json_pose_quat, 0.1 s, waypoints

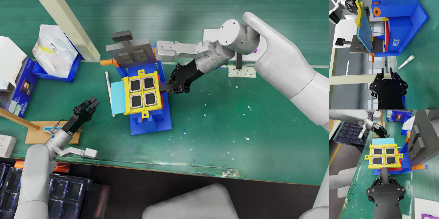R 474 -104 191, 13 68 -72, 98 -20 -1, 20. L 558 165 98, 56 -83 0, -1 -1 -100, 22. Camera 142 -60 857, 37 0 -93, -31 -94 -12
{"right": {"position": [0.474, -0.104, 0.191], "rotation": [0.240, -0.718, -0.586, -0.288], "gripper": 0.020}, "left": {"position": [0.558, 0.165, 0.098], "rotation": [0.206, -0.212, 0.674, -0.677], "gripper": 0.022}}

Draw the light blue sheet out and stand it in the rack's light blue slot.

{"right": {"position": [0.509, -0.099, 0.143], "rotation": [0.244, -0.716, -0.585, -0.291], "gripper": 0.006}, "left": {"position": [0.563, 0.165, 0.095], "rotation": [0.210, -0.210, 0.676, -0.674]}}
